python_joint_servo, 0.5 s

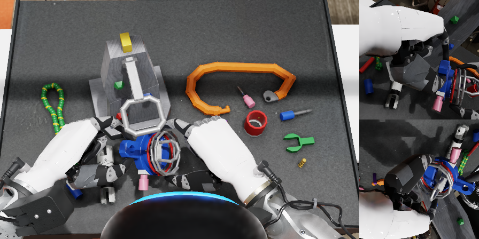R joints -17 -40 44 -1 -24 -8 -19, 292 13 106, 19 80 -57, 83 18 53, 71, tips 6 56 185, -4 144 181, -14 82 116, -32 84 115, -51 89 116. L joints 1 31 1 -7 9 -14 -26, 286 68 131, 12 -91 -41, -97 -2 -25, 26, tips -3 -79 182, -12 -122 179, -21 -81 116, -38 -83 114, -56 -87 113. Camera 2 17 861, 42 -3 -91, -1 -100 3
right.servo_j([-0.302, -0.696, 0.765, -0.014, -0.416, -0.144, -0.326])
right.gripper.move(0.071)
right.move_thumb(0.006, 0.056, 0.185)
right.move_index(-0.004, 0.144, 0.181)
right.move_middle(-0.014, 0.082, 0.116)
right.move_ring(-0.032, 0.084, 0.115)
right.move_little(-0.051, 0.089, 0.116)
left.servo_j([0.022, 0.533, 0.019, -0.123, 0.163, -0.239, -0.457])
left.gripper.move(0.026)
left.move_thumb(-0.003, -0.079, 0.182)
left.move_index(-0.012, -0.122, 0.179)
left.move_middle(-0.021, -0.081, 0.116)
left.move_ring(-0.038, -0.083, 0.114)
left.move_little(-0.056, -0.087, 0.113)

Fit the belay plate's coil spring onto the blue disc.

right.servo_j([-0.303, -0.678, 0.766, 0.025, -0.418, -0.174, -0.359])
right.gripper.move(0.026)
right.move_thumb(0.006, 0.055, 0.185)
left.gripper.move(0.000)
left.move_thumb(-0.002, -0.079, 0.182)
